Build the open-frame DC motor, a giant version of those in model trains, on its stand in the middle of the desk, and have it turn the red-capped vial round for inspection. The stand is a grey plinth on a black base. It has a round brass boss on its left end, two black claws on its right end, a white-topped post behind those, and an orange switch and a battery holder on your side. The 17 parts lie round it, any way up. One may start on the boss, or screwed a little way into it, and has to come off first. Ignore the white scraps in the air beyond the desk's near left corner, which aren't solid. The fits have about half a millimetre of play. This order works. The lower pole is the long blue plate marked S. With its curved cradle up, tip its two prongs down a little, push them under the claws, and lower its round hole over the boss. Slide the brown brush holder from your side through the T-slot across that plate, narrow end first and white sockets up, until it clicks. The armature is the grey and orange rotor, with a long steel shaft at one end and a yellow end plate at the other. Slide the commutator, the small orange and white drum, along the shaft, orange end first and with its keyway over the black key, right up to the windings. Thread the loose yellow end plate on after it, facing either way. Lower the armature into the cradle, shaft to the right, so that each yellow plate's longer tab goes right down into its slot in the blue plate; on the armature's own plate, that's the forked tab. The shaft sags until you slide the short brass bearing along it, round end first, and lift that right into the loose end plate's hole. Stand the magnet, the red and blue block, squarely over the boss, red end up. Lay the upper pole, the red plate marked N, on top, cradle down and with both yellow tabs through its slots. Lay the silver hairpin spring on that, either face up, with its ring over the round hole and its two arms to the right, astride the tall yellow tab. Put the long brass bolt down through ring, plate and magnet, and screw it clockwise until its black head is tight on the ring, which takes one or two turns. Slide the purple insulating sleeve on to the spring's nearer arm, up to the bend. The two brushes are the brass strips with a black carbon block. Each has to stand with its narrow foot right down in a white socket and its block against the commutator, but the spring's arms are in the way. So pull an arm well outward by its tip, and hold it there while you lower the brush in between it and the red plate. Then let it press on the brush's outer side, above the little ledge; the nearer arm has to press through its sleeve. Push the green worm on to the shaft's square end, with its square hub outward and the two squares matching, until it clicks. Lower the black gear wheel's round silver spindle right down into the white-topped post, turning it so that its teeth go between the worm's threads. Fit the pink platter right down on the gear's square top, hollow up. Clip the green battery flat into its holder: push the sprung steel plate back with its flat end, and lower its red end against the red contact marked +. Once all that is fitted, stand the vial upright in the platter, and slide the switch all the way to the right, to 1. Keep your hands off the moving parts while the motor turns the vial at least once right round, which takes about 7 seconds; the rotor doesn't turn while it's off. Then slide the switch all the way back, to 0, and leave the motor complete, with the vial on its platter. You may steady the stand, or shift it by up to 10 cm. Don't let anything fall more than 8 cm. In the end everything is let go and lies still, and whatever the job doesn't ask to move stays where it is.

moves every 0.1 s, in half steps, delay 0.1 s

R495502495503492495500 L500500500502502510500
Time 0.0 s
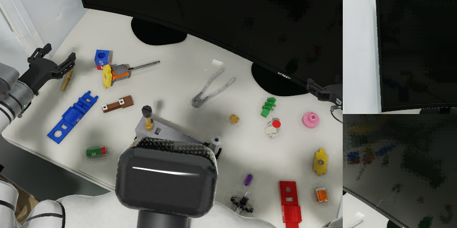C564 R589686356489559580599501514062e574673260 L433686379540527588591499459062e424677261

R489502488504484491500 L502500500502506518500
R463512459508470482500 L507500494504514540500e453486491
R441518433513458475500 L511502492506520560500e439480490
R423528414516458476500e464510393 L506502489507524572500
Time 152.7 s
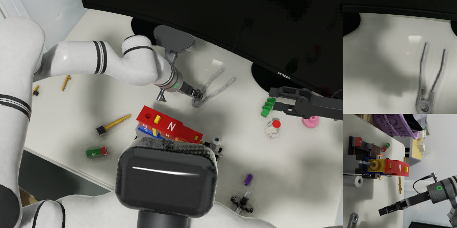C564 R555676339416538539463408511052e613627257 L516723368536589528577488438042e440625331

L533578532528540508500e532584479
L521564514513520505500
L520540496502506500500
L510516500
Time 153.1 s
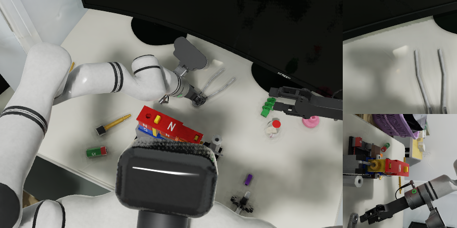C564 R555676339416538539463408511052e613627257 L520735373539586532565499424041e445636328

L502506500
hold
hold
L505512505498496500500
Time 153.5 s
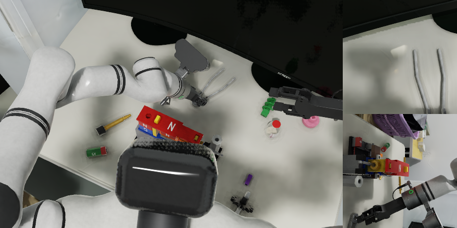C564 R555676339416538539463408511052e613627257 L521735373539586532565499424041e447638327

L508522509496494501500
L515522501
L514516497498496498500
L512512500
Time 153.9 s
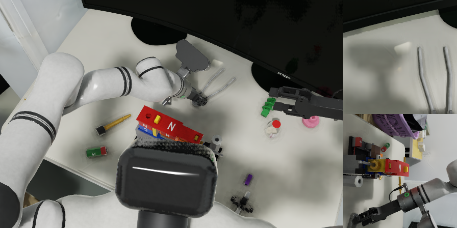C564 R555676339416538539463408511052e613627257 L521740374537587532568498426041e450640325

L511510504
L511512502
L511512502
L511512502
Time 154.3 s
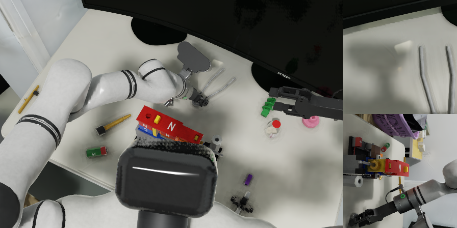C564 R555676339416538539463408511052e613627257 L522742376537587532568499426041e453642324

L508506498
L507500496
L504498499
hold
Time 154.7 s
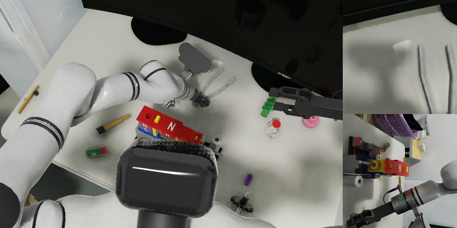C564 R555676339416538539463408511052e613627257 L523743375537587532568498426041e455644323

hold
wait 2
L502498500500500500460
L502500500500500500460
L500500500500500500471
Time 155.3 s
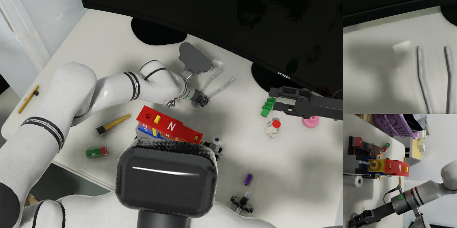C564 R555676339416538539463408511052e613627257 L523743375537587532568498427029e454643323

L500500500500500500472
L500500500500500500472
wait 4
L500490500
L500478500
L497440505
L493410506
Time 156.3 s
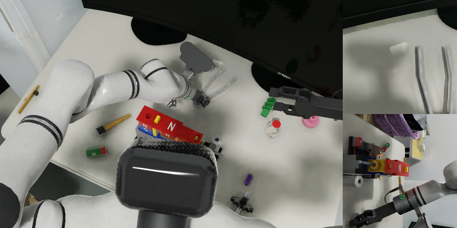C564 R555676339416538539463408511052e613627257 L524738373538587531568496427029e451639325

L468398492503524505490
L445404471500546510490
L428412460498554509490
L427418452498560509490
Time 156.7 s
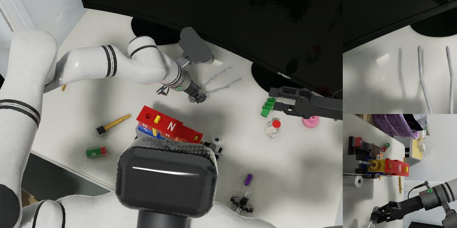C564 R555676339416538539463408511052e613627257 L517719365541589519542500409029e438627330

L424424446497564505490
L427426444496566501490e422482490
L424436440495566497490e430494486
L425442434495566495490
